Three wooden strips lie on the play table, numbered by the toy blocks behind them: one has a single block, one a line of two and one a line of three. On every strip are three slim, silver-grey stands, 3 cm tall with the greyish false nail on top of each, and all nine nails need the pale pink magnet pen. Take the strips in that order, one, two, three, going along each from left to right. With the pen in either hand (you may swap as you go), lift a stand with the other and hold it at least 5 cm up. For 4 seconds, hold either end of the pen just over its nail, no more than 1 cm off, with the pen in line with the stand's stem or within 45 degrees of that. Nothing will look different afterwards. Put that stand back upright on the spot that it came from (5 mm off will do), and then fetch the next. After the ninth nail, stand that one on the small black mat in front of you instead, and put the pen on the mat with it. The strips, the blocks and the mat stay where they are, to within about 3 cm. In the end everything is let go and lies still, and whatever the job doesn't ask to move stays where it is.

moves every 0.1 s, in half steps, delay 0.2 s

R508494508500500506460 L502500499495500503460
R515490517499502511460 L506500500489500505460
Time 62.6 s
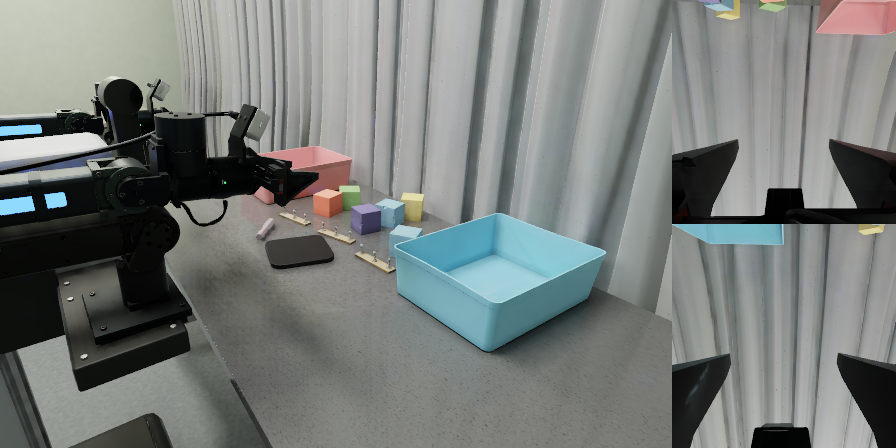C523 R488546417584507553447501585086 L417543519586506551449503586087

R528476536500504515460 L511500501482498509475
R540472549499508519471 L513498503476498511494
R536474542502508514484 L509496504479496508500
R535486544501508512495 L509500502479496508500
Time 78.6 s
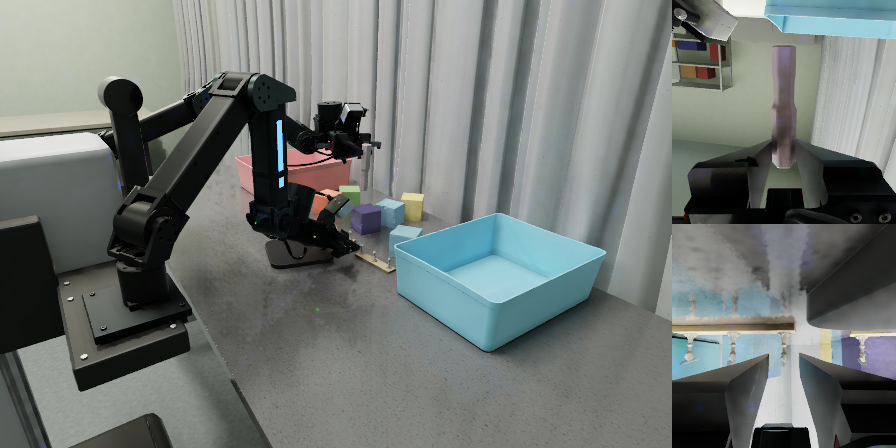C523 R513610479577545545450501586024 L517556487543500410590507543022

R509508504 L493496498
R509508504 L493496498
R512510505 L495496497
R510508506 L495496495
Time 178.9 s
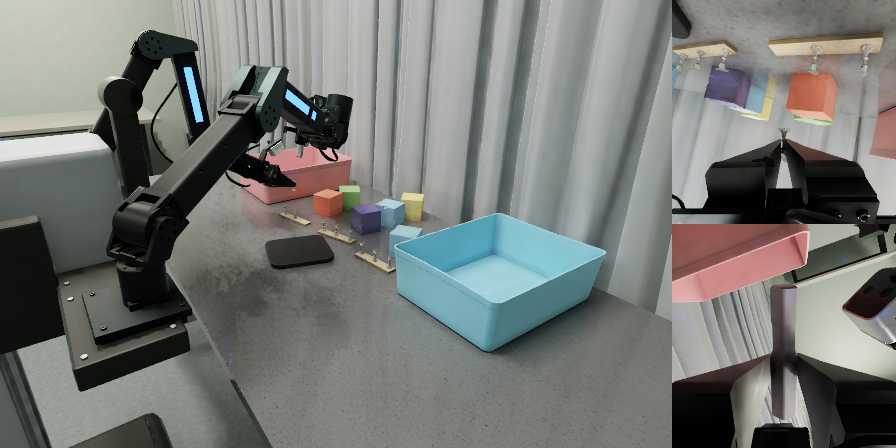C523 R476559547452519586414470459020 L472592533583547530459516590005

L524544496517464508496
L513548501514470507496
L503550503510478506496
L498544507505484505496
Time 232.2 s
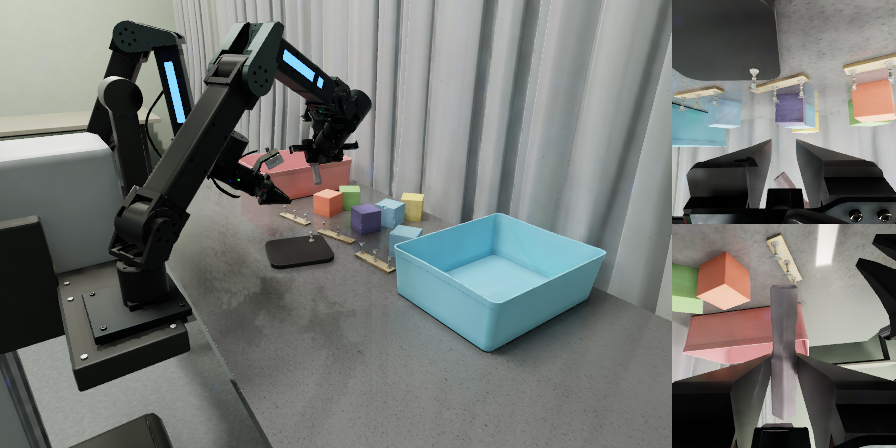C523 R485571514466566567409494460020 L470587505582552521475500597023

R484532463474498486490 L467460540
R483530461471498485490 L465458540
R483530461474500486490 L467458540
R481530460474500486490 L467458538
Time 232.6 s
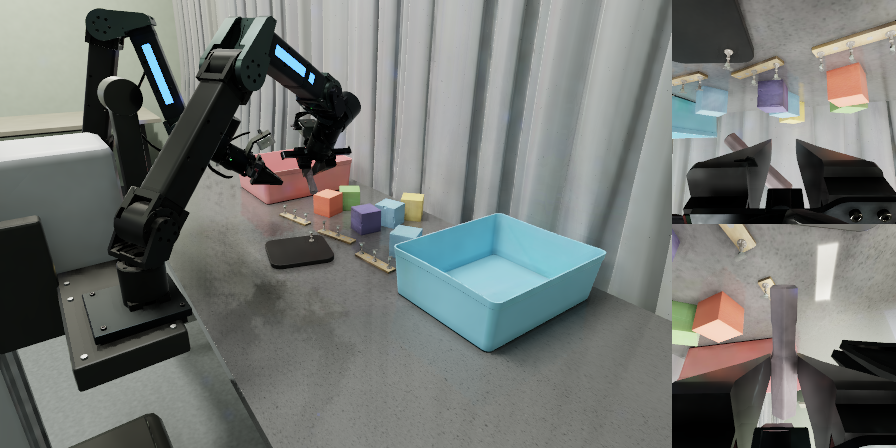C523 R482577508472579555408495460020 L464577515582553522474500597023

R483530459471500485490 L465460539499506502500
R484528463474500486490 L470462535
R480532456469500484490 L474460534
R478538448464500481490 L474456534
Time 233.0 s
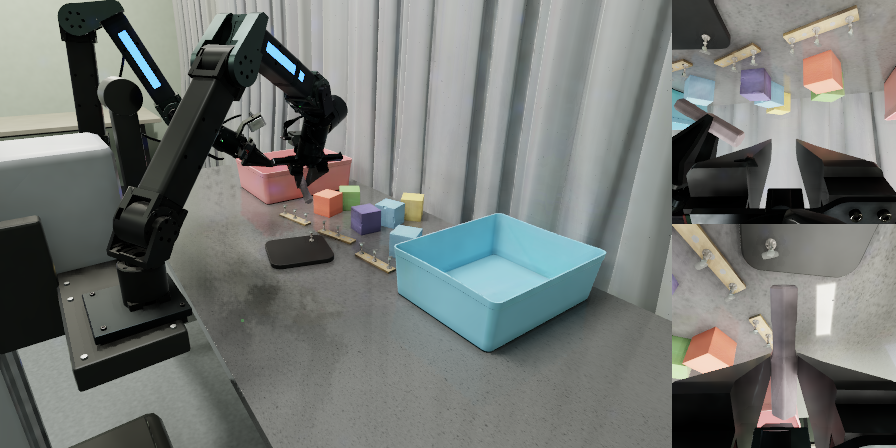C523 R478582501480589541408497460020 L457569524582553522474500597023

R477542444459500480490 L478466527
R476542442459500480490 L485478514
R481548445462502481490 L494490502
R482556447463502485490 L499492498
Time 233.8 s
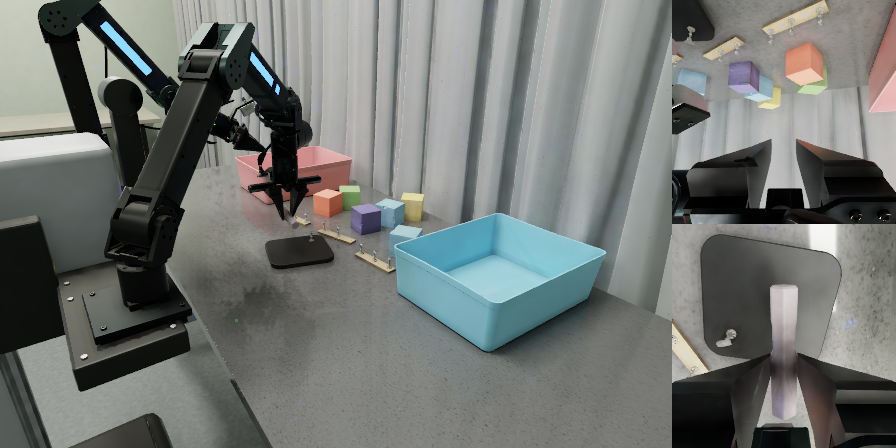C523 R471599485500600502409501458020 L453563530581554521475501597023

R501538496 L503492497
R500540494 L501492498
R500534494 L501494498
R500522494 L501494498
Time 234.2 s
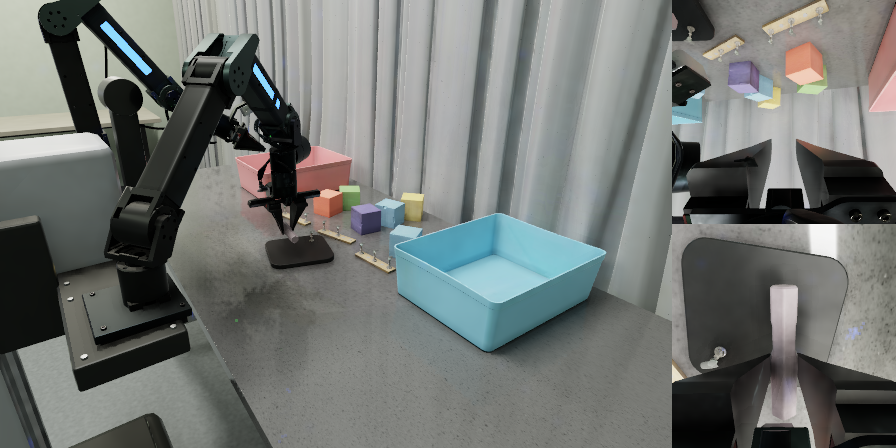C523 R471606485501600502409501459020 L453563530582554520476501597023

R500518492 L501494498
R500520492 L501496498
R497524490 L501496498
R499518490 L501496498
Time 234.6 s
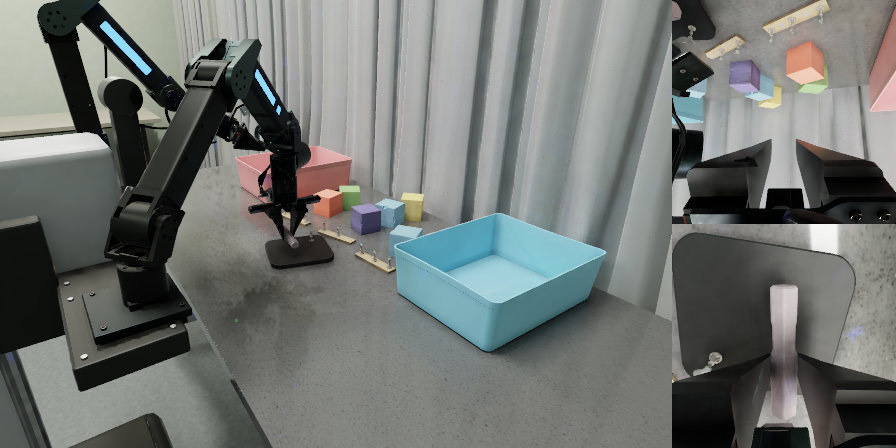C523 R471609486501600502409502459020 L453563530582554520476501597023

R500516492 L501496498
R500518492 L501496498
R499520490 L501496498
R499514490
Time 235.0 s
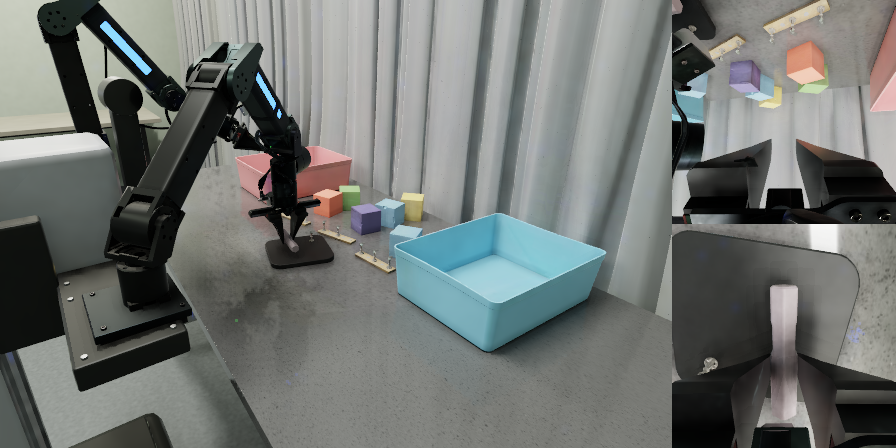C523 R471611486501600502409502459020 L453563530582554520476501597023

R499508490
R499508490
R499508490
R500506492
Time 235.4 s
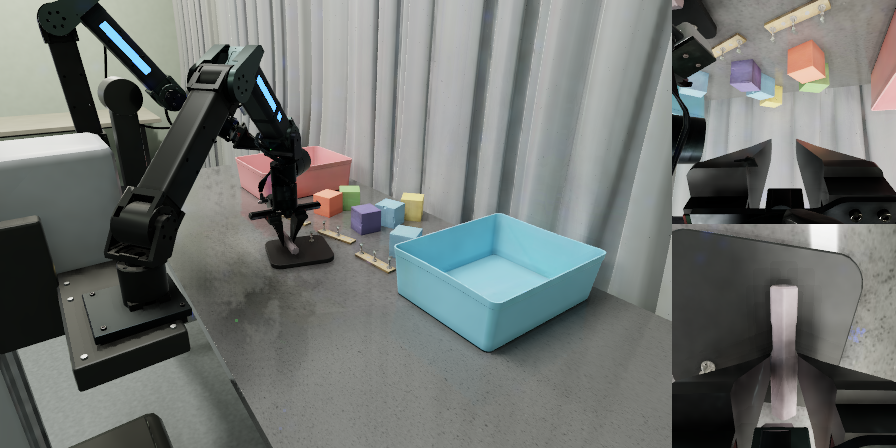C523 R471612485501600502409502459020 L453562530582554519476501597023

R499506490
R499506490
R500508492
R499508490
R499506490
R500506492
R500506492
R500506492
R499510490
R501512487
R501510487
R502508491
R500506494
R500504494
R500504494
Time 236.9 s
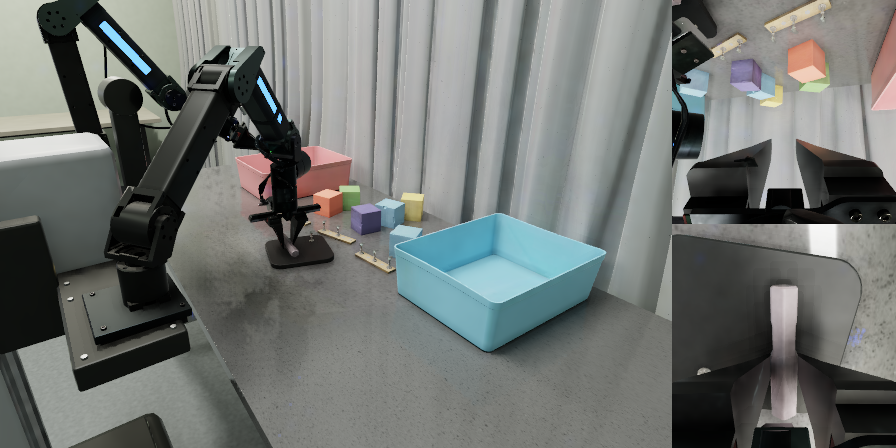C523 R471613485501600501409501459020 L453562530582554519476501597023

R500504494
R500504494
R500504494
R498504494
R499504496
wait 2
R499502498498500501520
R499502498498500501520
R499502498500500500515
hold
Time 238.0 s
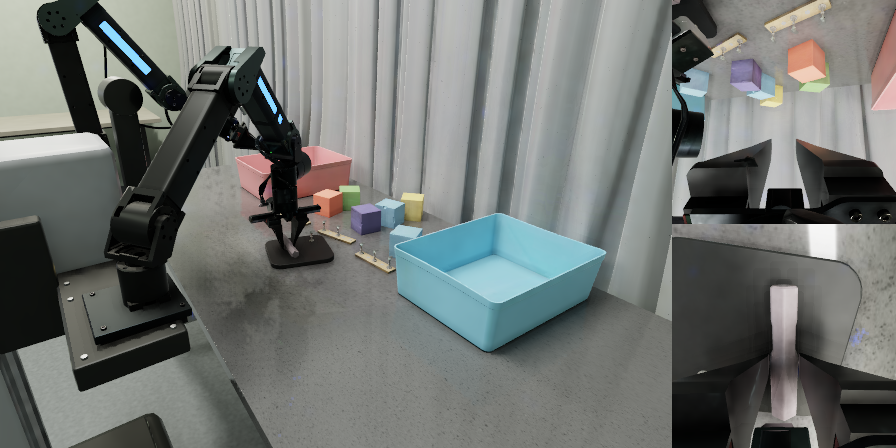C523 R471614484501600501409501459037 L453562530582554519476501597023

hold
hold
hold
R498482499
R498464499
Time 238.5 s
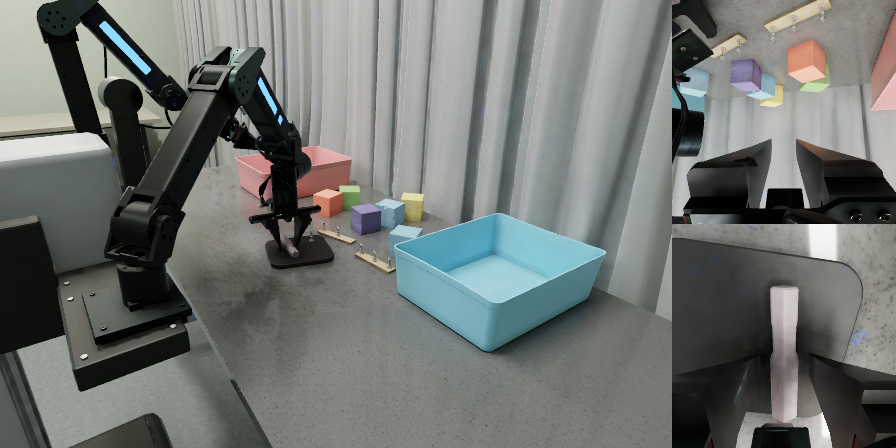C523 R471614484501600501409501459038 L453562530582554519476501597023

R502432493
R506410490
R522406465
R535414439
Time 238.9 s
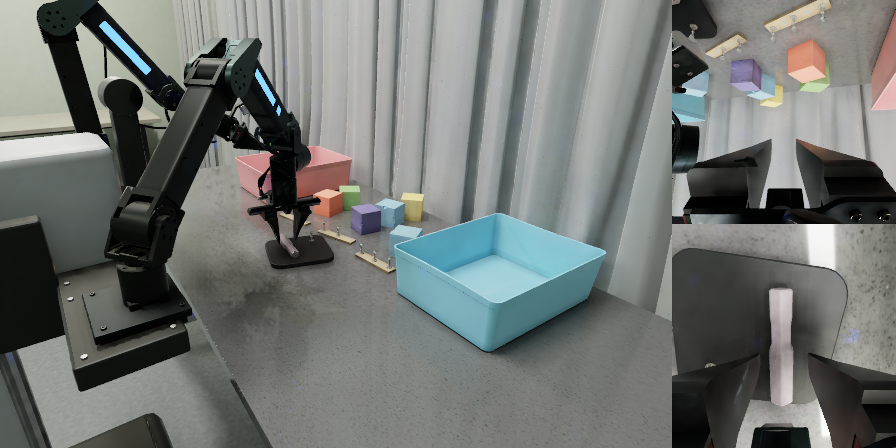C523 R472604483501600501408501460038 L453562530582554519476501597023

R543424422
R544428418
R535438430
R530448442
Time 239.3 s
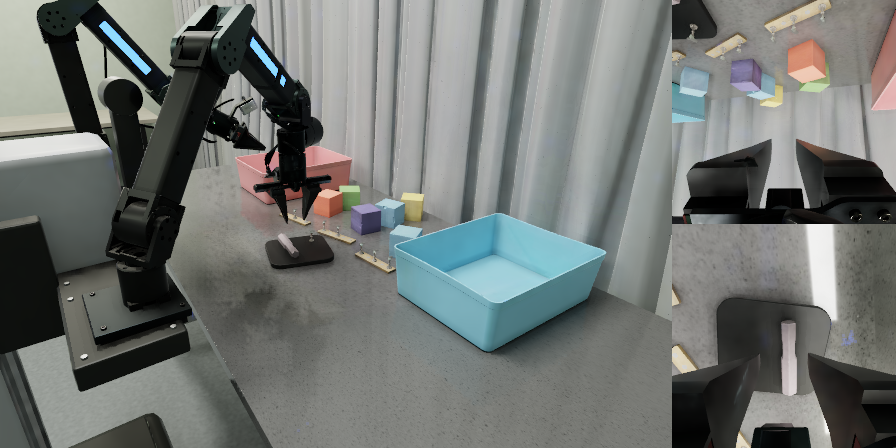C523 R479590471501600501408501461038 L453562530582554519476501597023

R518464460
R511472472
R503484489
R499492498
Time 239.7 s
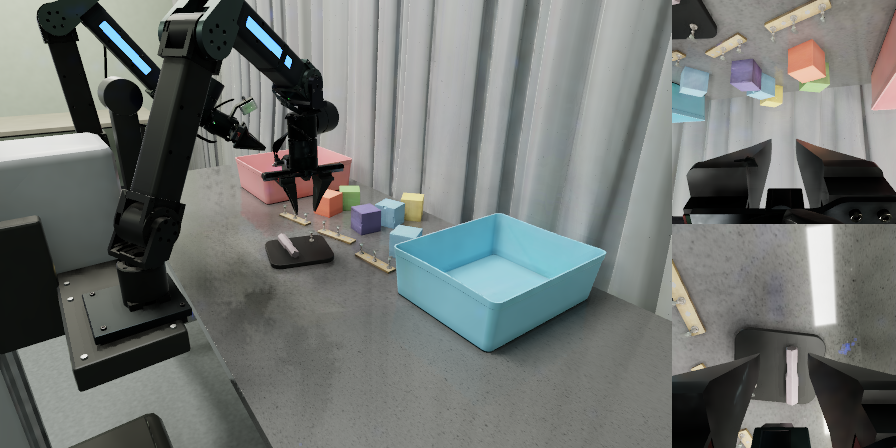C523 R485581460501600501408501461038 L453562530582554519476501597023

R496494501
R496494501
R497494503
R497494503
R497494503
R497494503
R497494503
R497494503
R497494503
R497494503
R497494503
R499496502
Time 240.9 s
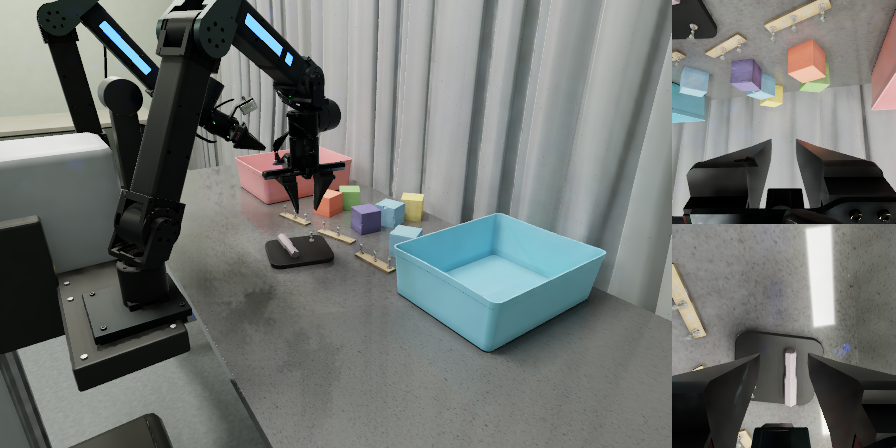C523 R485580460501600501408501460038 L453562530582554519476501597023

hold
hold
hold
hold
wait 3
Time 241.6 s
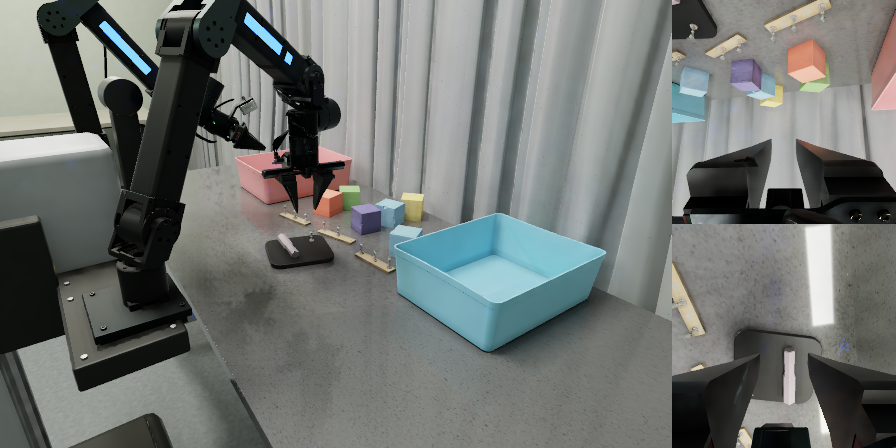C523 R485580460500600501408501460038 L453562530582554519476501597023

hold
hold
hold
hold
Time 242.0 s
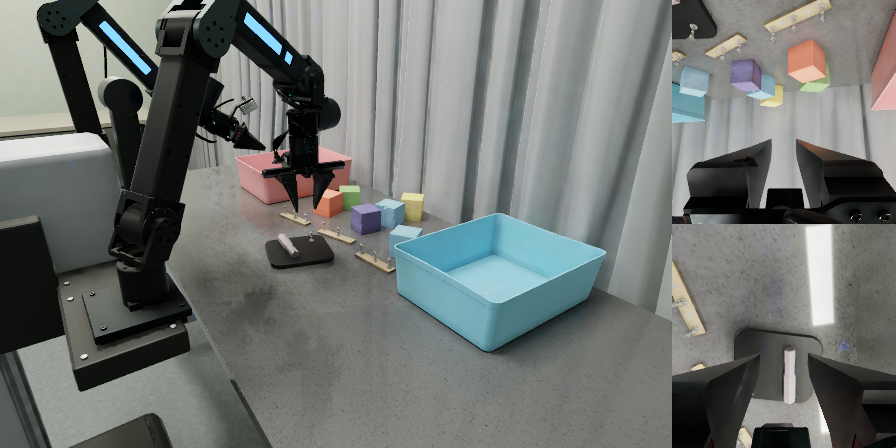C523 R485580460500600501408501460038 L453562530582554519476501597023

hold
hold
hold
hold
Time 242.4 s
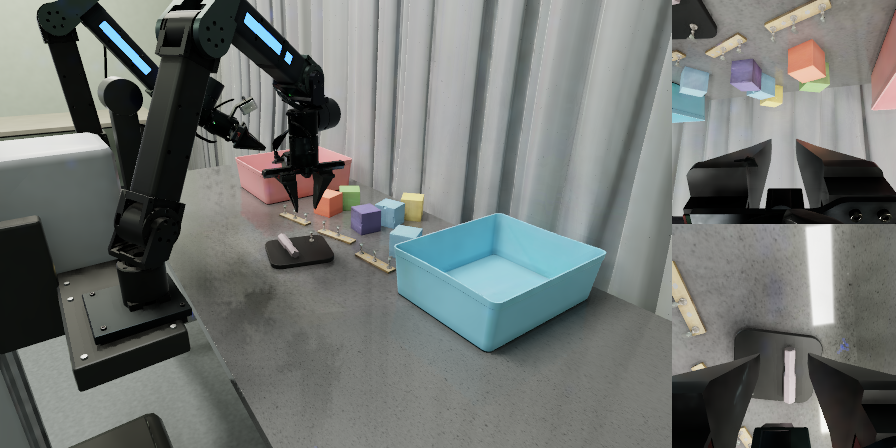C523 R485580460500600501408501460038 L453562530582554519476501597023

hold
hold
hold
hold
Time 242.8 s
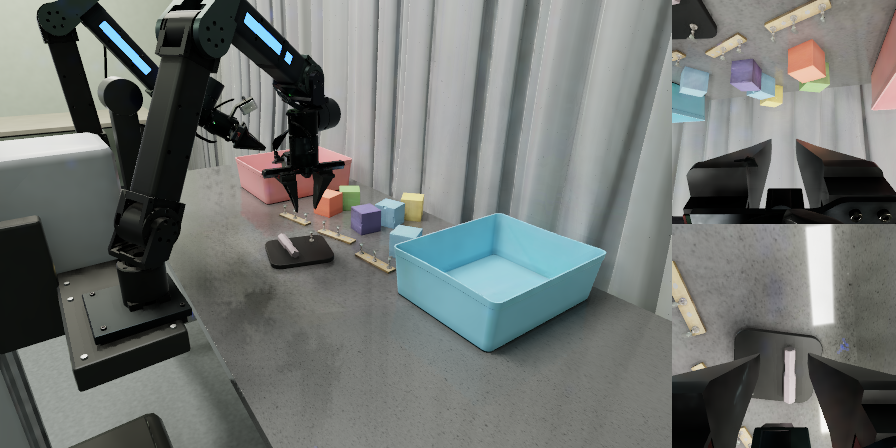C523 R485580460500600501408501460038 L453562530582554519476501597023

done
